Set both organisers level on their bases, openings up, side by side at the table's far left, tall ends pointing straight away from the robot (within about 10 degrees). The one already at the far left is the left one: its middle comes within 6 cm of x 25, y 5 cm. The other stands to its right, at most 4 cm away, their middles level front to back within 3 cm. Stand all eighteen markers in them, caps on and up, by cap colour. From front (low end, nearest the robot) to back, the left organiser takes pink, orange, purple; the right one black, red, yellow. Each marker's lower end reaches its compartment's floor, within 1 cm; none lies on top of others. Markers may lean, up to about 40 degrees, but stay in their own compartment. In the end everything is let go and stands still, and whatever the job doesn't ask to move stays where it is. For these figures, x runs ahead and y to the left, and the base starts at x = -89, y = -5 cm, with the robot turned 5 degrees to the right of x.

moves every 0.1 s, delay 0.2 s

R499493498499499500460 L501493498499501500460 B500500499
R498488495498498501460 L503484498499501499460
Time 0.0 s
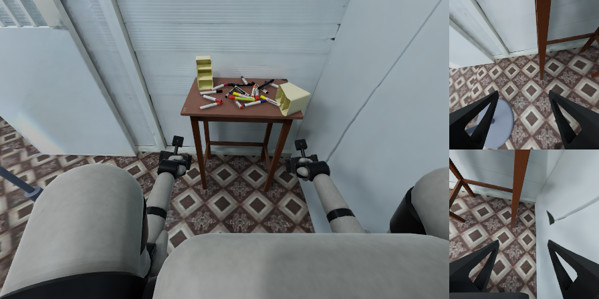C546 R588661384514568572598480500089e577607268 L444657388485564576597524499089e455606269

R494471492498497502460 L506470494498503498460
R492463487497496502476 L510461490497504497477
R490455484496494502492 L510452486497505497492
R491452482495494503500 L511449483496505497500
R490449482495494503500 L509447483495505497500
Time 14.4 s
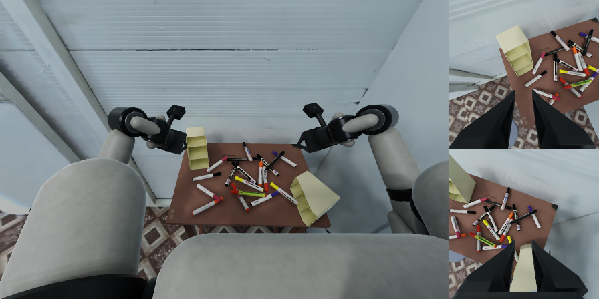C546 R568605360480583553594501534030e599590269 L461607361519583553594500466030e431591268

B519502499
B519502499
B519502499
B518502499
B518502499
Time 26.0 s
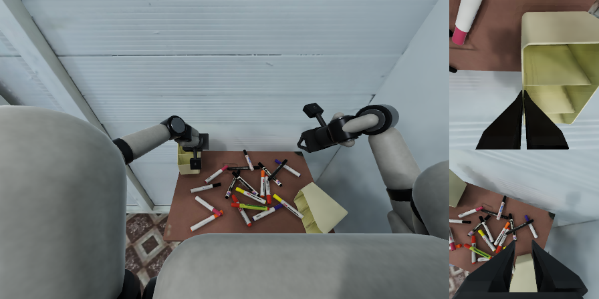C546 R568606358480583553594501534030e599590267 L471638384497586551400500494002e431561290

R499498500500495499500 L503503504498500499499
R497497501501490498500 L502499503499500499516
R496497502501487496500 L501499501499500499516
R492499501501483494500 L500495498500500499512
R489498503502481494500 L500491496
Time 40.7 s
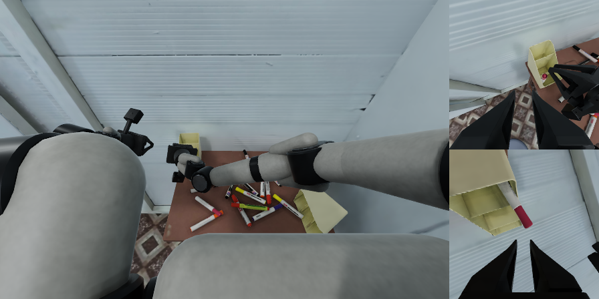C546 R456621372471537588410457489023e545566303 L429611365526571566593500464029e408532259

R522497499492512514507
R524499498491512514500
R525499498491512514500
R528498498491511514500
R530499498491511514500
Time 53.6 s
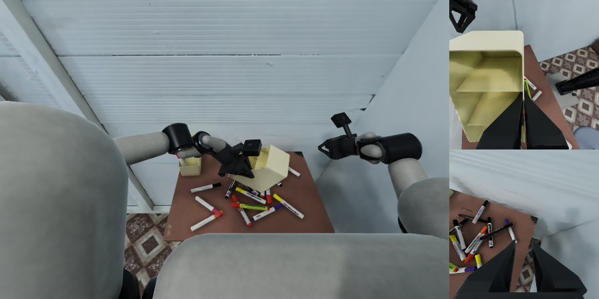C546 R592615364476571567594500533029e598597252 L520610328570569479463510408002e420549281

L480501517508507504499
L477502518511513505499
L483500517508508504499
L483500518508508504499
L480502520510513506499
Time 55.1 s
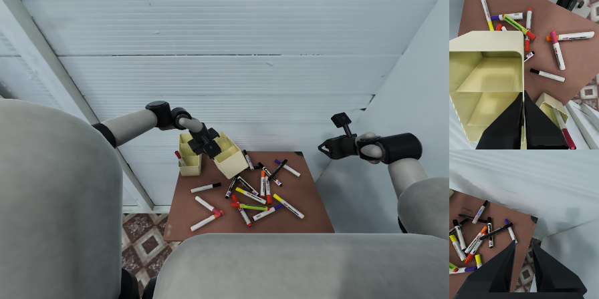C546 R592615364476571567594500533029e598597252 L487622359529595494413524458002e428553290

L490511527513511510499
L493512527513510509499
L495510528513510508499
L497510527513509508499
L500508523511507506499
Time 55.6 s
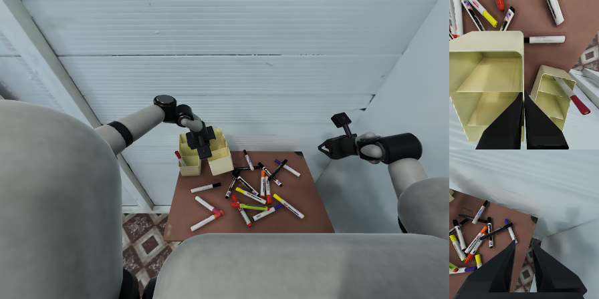C546 R592615364476571567594500533029e598597252 L480629371510599511403512478002e434557295

L502507517509505504499
L502505514507504504499
L501504512506504503499
L503502511506503502499
L501500510505502501499
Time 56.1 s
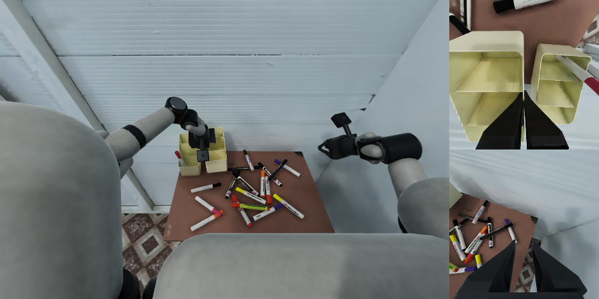C546 R592615364476571567594500533029e598597252 L479635379501597525401504490002e438561297

L501500509504502501499
L504499507503501500499
L503499507503501500499
L502500508504501501499
L501501507504501501499
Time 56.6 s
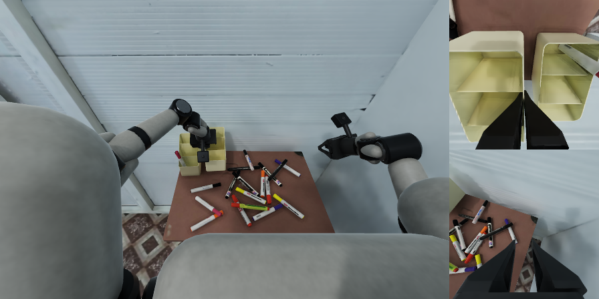C546 R592615364476571567594500533029e598597252 L478635383498595531400500494002e440562297

L502499504
L503498502
L503498501
L503498501
L502498502
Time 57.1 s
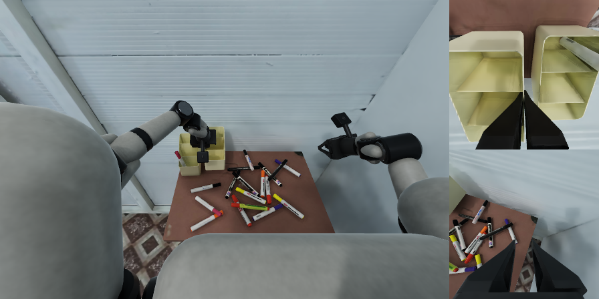C546 R592615364476571567594500533029e598597252 L478637384497594533400499494002e440563297

L502498502
L502497501
L501498501
hold
hold
hold
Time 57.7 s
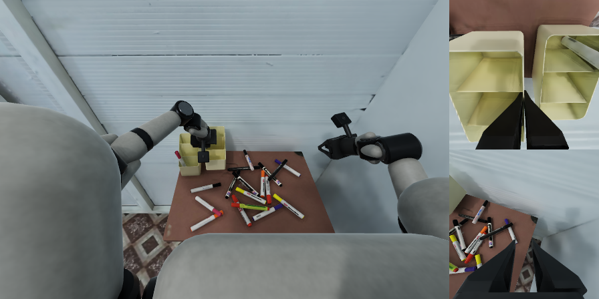C546 R592615364476571567594500533029e598597252 L479636384498594534400500494002e440563297

hold
L500502499
L499505499
L498509498
L499513497499499500499
R498498500498499499500 L499514497
R496498499497497497500 L501512498498499499499
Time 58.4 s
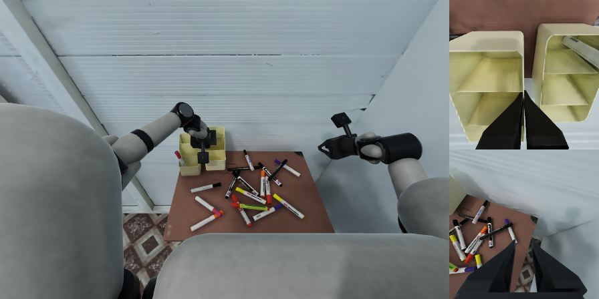C546 R592615364477571566594500533029e599595253 L478640384497594534400500493002e441564297

R487498498495493495500 L502507499
R480499495492490493500 L502504500
R471499494491489492500e520475516 L501500501500501500516
R468499494492490491500e516476518 L500499500500500500516
R473500495494492493500 L499498500500500500512
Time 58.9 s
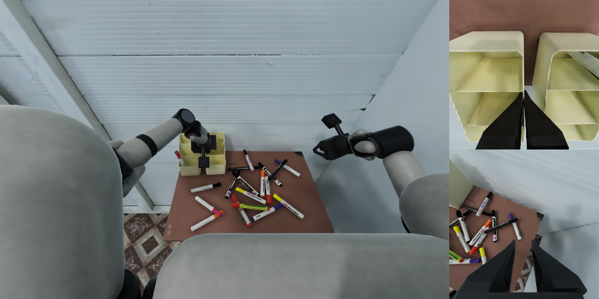C546 R581617361476581553589497545029e603591257 L478644383498595532400500493010e442566297

R474500495496493494500 L499496499
R472503494496494494500 L499493498
R466504493495493494500 L499491497
R480499498498496496500e501488514 L498493498
R480499500499496497500e500489515 L497489497
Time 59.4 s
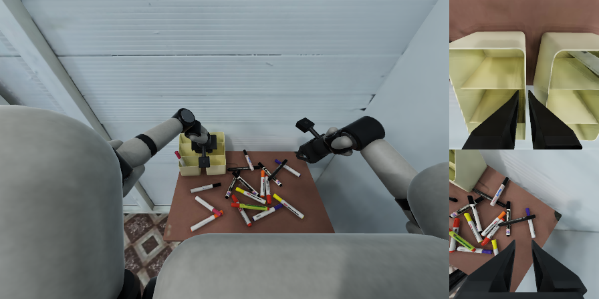C546 R567621357478589541583494556029e605585264 L479642383500595532400502493016e442566297

R477505497496495495500 L498485494499499501500
R468509493495494495500 L499480494499498500500
R481502499498497497500 L497486496
R481502500498497497500 L495487496500497500500
R475507497496496495500 L497485494499495498500
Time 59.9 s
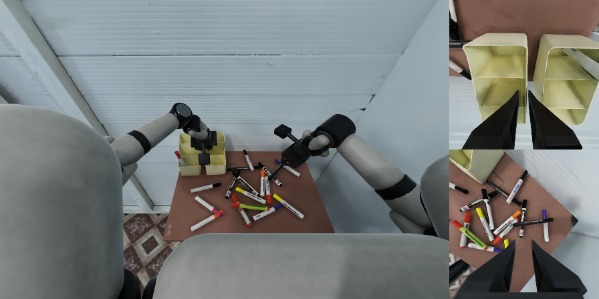C546 R553624354480592534577493564029e601583273 L479635381500595532400503491016e437563295

R465510493495494496500 L498482493499494497500
R477503499498497498500e491495515 L496488496499495499500
R481504500498497497500 L495489497499494498500
R476508498497495495500 L496487497499491495500
R466511494495494496500 L495485496499489494500
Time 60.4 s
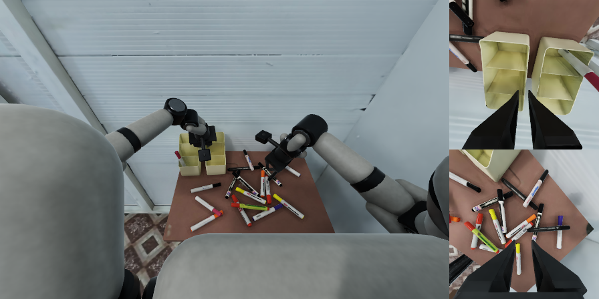C546 R541630351485596525572493569029e594583281 L479629379503595531402509481016e433561293

R476504496497496498500 L495490497499493497500
R480504499498496497500 L494494495498493497500
R475510497496495495500 L495491495497490495500
R467515492493493495500 L494487496498489494500
R477506497496495497500 L495492497499493497500
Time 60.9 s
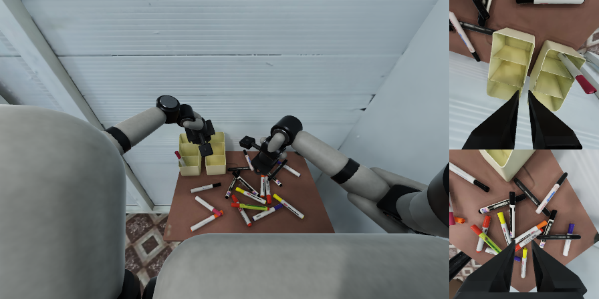C546 R527636348490598515565495576029e586580289 L478622379507595531408518466016e429559290

R481506500497495496500 L494494495498492496514
R477514497494492494500 L494492493497489493514
R477516494493492494500 L493490495498489494507
R478512499495493496500 L491490494497487494500
R483513504496493496500 L491489492496485491500
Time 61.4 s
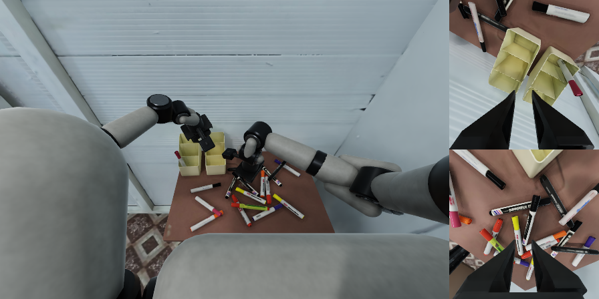C546 R518644343498600504555498583029e576575297 L477618378512594531416526452029e425558286

R491514501496495497500e480475515 L488489492497484490500
R495508502498498499500e488481510 L486490492497483491500
R499500506 L488492491496484490500
R500498505 L489492492497484490500
R498498502 L488492493498483490500
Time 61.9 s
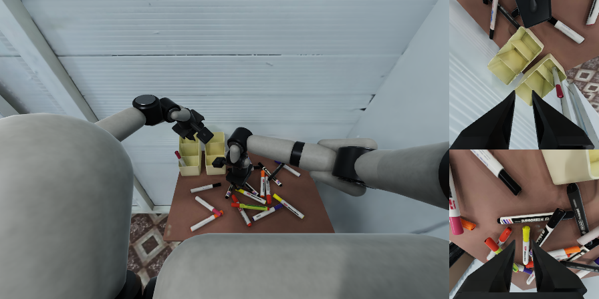C546 R514650344503600498550500587029e567567303 L472612375520593530439536429029e419555280

R499499502e498489504 L489494492497484490500
R499499501e498487504 L488495493497484489500
R501497504 L488495493498484489500
R499498503 L488496492497484490500
L488498492497484490500
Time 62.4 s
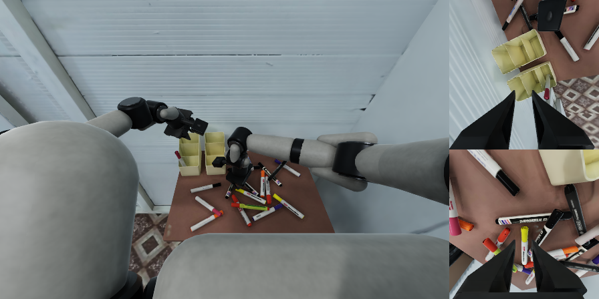C546 R513650344503600499550500587029e566565304 L467608373528589535471543414029e414552274

L487497494497484490500
Re498487504 L488498493497484490500
Re497486504 L488498494498483490500
R501498502 L489499493497484489500
R500498502 L489500493497484489500
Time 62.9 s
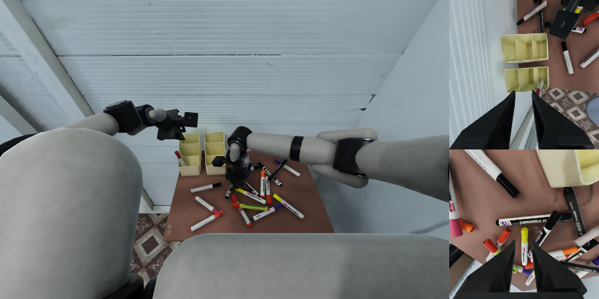C546 R513650344502600498550500587029e566563305 L460606371534585542509541409029e410548268

L488500494497484490500
L490500494497484490500
Re498489503 L490500495497484490500
Re497489503 L491501494497484490500
R501498501 L491501495497484490500
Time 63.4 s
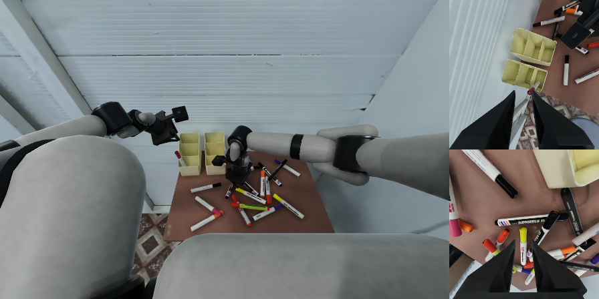C546 R513650344502600499550500587029e565561305 L455606369536580548540533415029e409545264

R500498501 L492501495497484490500
L493500496498484490500
L496500496498490494500
L496501497498490494500
Re497492502 L496499498498486491500
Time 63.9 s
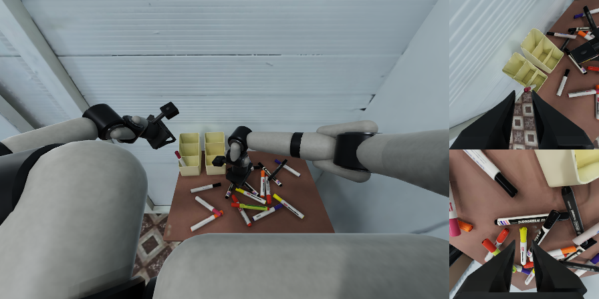C546 R513649345502600499550500587029e565559306 L451606368535576555566522428029e408543262

Re497491502 L495500497498484489500
R500498502 L496500498498484489500
R498498501 L496501498498485491500
L498500498498487491500
L499502498498491493500
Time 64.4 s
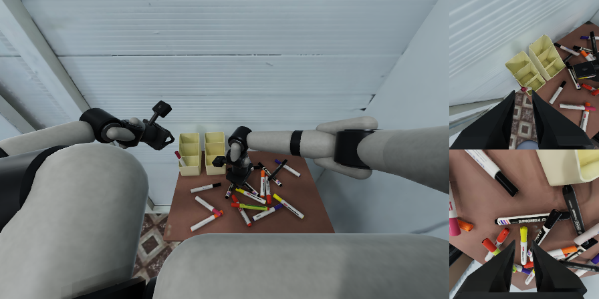C546 R513650344502600499549500587029e564558306 L449605368532571562585507448029e407542261

L499502499498493496500
L499501499499496498500
hold
hold
hold
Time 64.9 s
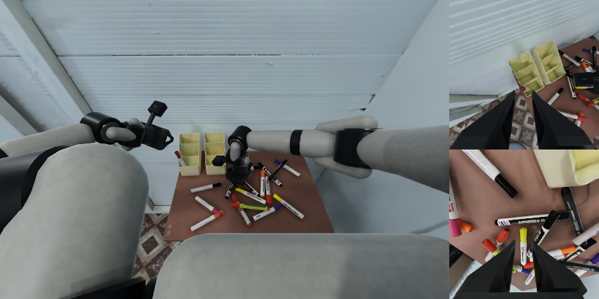C546 R513650345502600499550500587029e564558306 L448606367530571564590501457029e407542261

L502500499
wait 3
R501508500
R503518500
R503522498
R501522493
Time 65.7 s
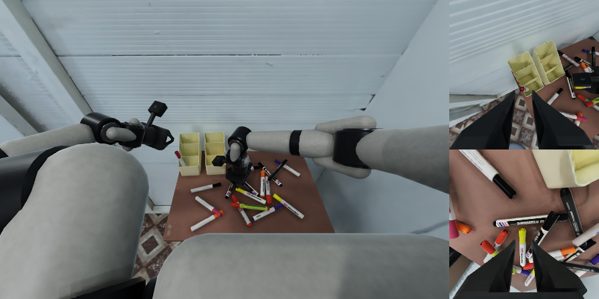C546 R514653346503600501550498587029e563559306 L449606367530570564590500457029e407542261

R497514494
R497509495
R498504496499499501471
R499502496499499501471
R499501497499499500485
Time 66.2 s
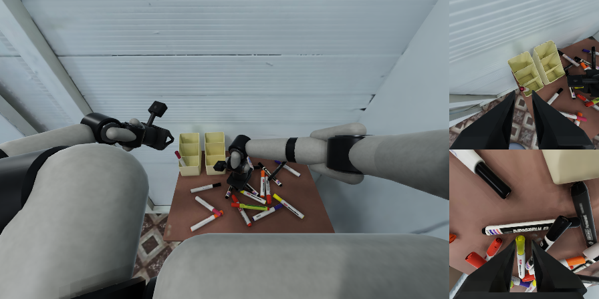C546 R514658346503600501550498587015e561561305 L449606367530570564590500457029e407542261

R499501497499500500487
R499501497499500500487
R500502496498500500487
R500496497499500501490
R500490497
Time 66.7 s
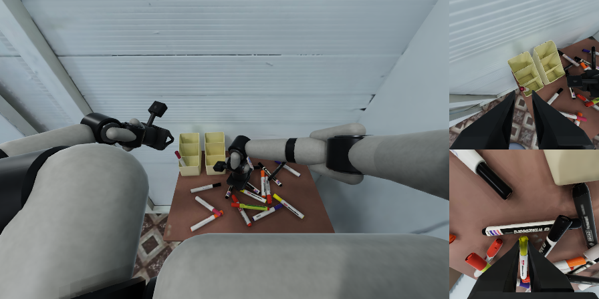C546 R514658346503600501549498587014e562561305 L449606367530570564590500457029e407542261

R497479500503502503490
R500473506507504504490
R500469510510506506490
R500470512512507508490
R496469516514508510490
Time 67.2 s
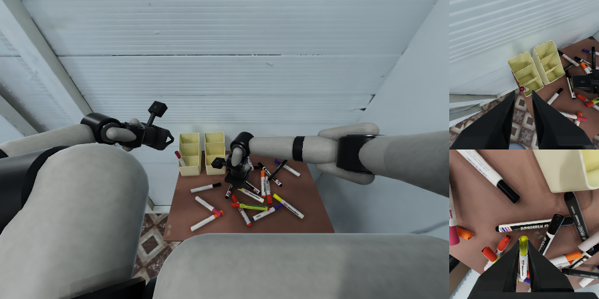C546 R511649345496600508553496585014e568563303 L449606367530570564590500457029e407542261

R494469517514508510490e523525480
R491467522514508509490e507573461
R492470518513510510490e495566463 L499497500
R484475512510508511490 L499497502
R478469518510506511490 L499499501
